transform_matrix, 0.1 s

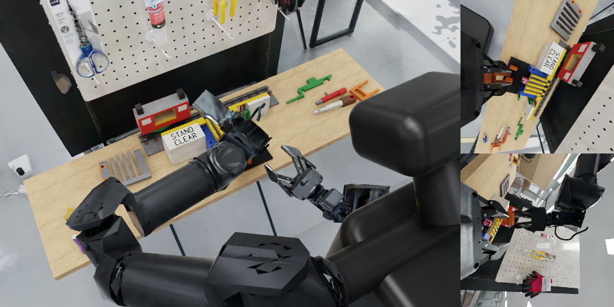R 377 -23 233, 82 42 40, 28 -89 36, 57. L 454 49 243, 47 -15 -87, 32 -89 33, 23. Camera -75 335 1080, 50 -26 -83, -45 -89 0
right matrix: -0.504 0.280 0.817 0.377 0.183 -0.890 0.418 -0.023 0.844 0.360 0.397 0.233; gripper: 0.057
left matrix: 0.822 0.318 0.471 0.454 0.431 -0.890 -0.151 0.049 0.371 0.327 -0.869 0.243; gripper: 0.023

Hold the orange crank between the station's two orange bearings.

left matrix: 0.824 0.298 0.482 0.450 0.420 -0.892 -0.167 0.032 0.380 0.340 -0.860 0.247; gripper: 0.000
